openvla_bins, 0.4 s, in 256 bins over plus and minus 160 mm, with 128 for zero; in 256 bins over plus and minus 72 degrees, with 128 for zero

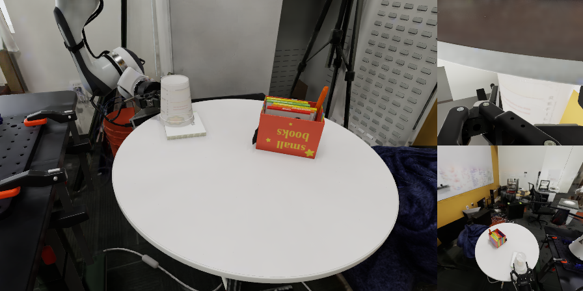R -113 -119 700, 61 26 -75, 78 -32 53, 88. Camera 352, 4 -83 -55

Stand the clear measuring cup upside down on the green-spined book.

107 85 136 128 128 128 255
